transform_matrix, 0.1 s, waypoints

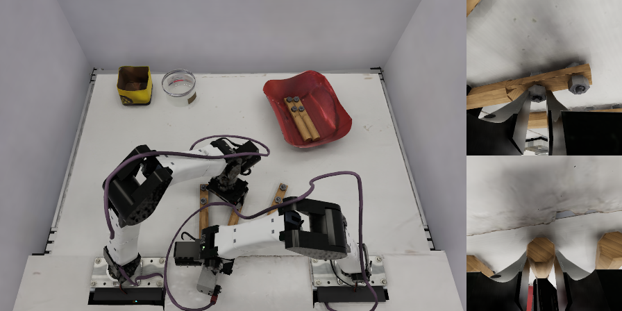R 96 29 18, 25 -8 -96, 29 96 -1, 27. L 196 2 36, 1 0 -100, 80 -60 1, 20. Camera -164 18 978, 49 0 -87, -1 -100 0
right matrix: -0.922 0.293 0.253 0.096 0.280 0.956 -0.084 0.029 -0.267 -0.006 -0.964 0.018; gripper: 0.027
left matrix: 0.596 0.803 0.005 0.196 0.803 -0.596 -0.005 0.002 -0.001 0.007 -1.000 0.036; gripper: 0.020

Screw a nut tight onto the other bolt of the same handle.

right matrix: -0.922 0.299 0.246 0.096 0.285 0.954 -0.089 0.030 -0.262 -0.012 -0.965 0.018; gripper: 0.000
left matrix: 0.925 0.381 0.002 0.193 0.381 -0.925 0.005 0.006 0.003 -0.004 -1.000 0.025; gripper: 0.000
